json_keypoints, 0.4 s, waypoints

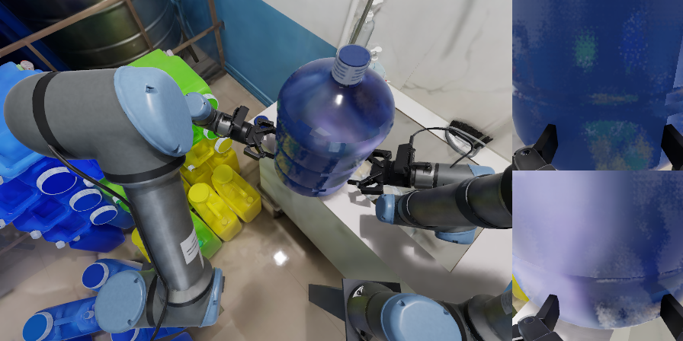R 402 -252 474, 29 82 -49, 94 -33 -1, 88. L 474 -21 476, -27 -95 -16, -96 28 0, 88. Camera 71 -1 1156, 41 7 -91, 7 -100 -4
{"right": {"points": [367.3, -350.5, 532.8, 350.9, -233.8, 474.6, 452.4, -269.6, 473.6]}, "left": {"points": [507.0, 92.2, 496.1, 422.5, -6.6, 476.7, 525.9, -36.4, 476.2]}}

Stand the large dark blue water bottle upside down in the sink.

{"right": {"points": [380.3, -365.2, 586.9, 361.7, -244.8, 537.3, 462.2, -281.7, 526.7]}, "left": {"points": [520.7, 76.4, 533.5, 433.9, -21.9, 524.1, 536.5, -52.7, 513.8]}}
